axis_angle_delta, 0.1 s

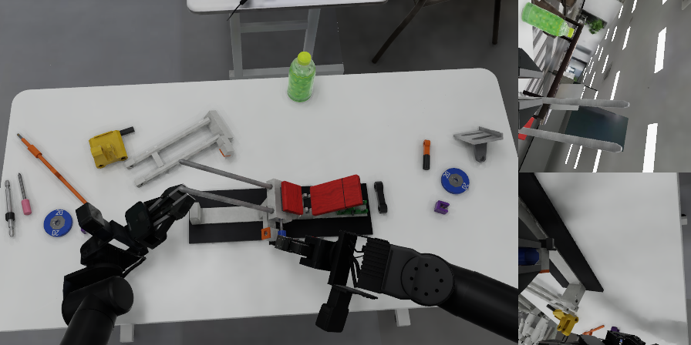R 394 -43 104, 40 65 -65, 1 71 71, 16. L 490 152 151, 46 -82 33, -87 -35 35, 20. Camera 154 25 1107, 37 -2 -93, -6 -100 0

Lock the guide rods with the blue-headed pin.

right position: 0.9 0.0 0.1; rotation: -0.58 -0.48 -0.66 0.1; gripper: 0.0
left position: 0.0 0.0 0.0; rotation: 0.54 0.36 0.76 0.1; gripper: 2.1
